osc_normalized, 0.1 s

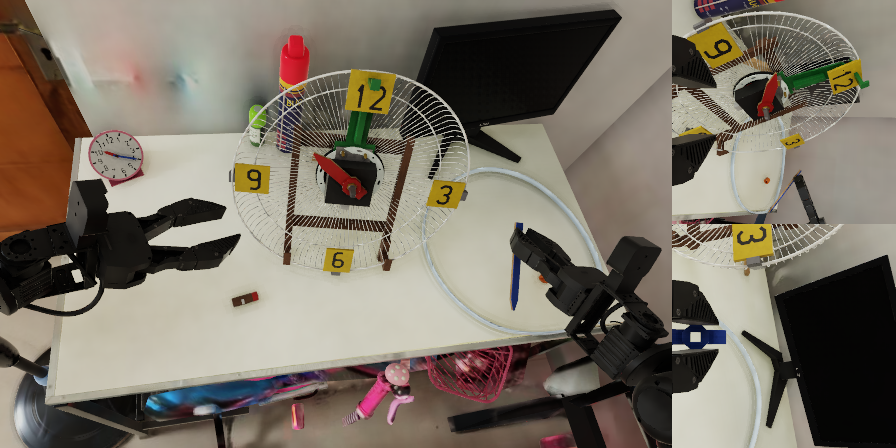R 454 -499 206, 87 7 -50, -3 -98 -19, 23. L 476 16 280, 35 -86 -36, -93 -37 0, 45. Camera 158 -11 893, 44 -20 -87, -15 -98 14

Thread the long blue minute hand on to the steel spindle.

[0.008, 0.085, 0.022, -0.042, -0.072, 0.073, 1.00, 0.000, 0.000, 0.000, 0.000, 0.000, 0.000, 0.16]
